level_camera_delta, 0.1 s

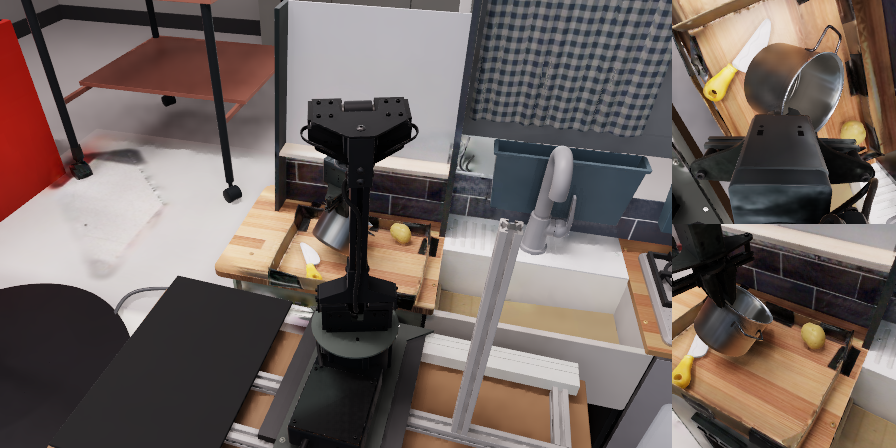R 15 520 734, -3 99 10, 57 -6 82, 6. Camera 632, 0 60 80, 100 0 0

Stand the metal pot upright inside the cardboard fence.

R498511496494499481494
